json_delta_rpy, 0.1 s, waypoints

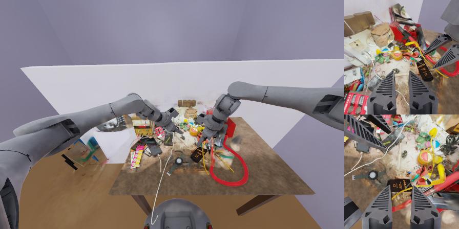R 481 -171 120, 15 14 -98, 67 -75 -1, 72. L 563 -27 156, 33 -54 -78, -86 -52 0, 49. Base. Camera 54 26 663, 82 0 -58, -1 -100 -2

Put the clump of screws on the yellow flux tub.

{"right": {"position": {"x": -0.5, "y": 0.5, "z": 0.1}, "rotation": {"roll": 0.0, "pitch": 0.5, "yaw": 0.2}, "grip": 0.62}, "left": {"position": {"x": 10.0, "y": -4.6, "z": -18.2}, "rotation": {"roll": 0.0, "pitch": 0.2, "yaw": 0.1}, "grip": 0.57}, "base": {"forward": -0.2, "left": 0.0, "turn_left": 0.0}}
